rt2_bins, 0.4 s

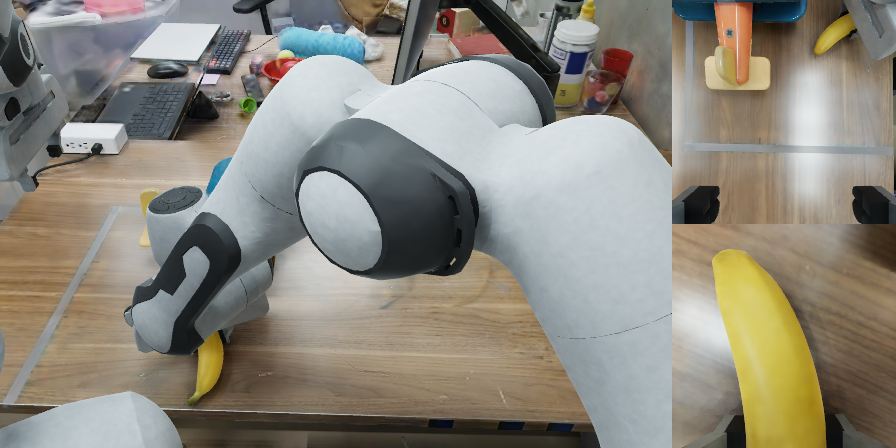R 409 234 20, 0 0 -100, 42 -91 0, 35. L 551 479 254, -1 -3 -100, -100 0 1, 77. Camera -151 19 736, 77 2 -64, 2 -100 0

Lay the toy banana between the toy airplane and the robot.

0 127 128 128 128 128 127 92 128 128 128 128 128 128 0
